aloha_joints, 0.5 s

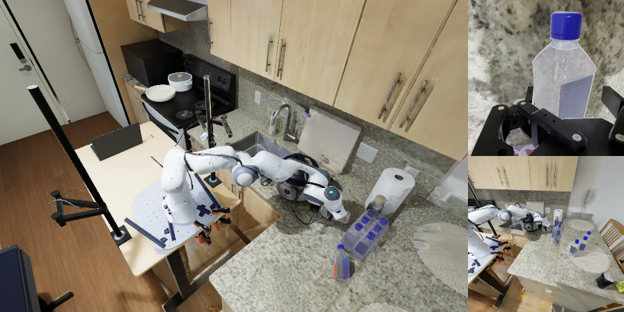R joints 54 75 -14 -50 52 137 -3, 658 -549 197, 47 3 -88, 82 35 45, 88. Camera -324 -783 1353, 50 56 -66, 74 -67 0
[0.937, 1.306, -0.251, -0.873, 0.909, 2.388, -0.045, 1.00]

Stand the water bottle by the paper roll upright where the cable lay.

[0.916, 1.393, -0.245, -0.752, 0.905, 2.364, -0.022, 1.00]
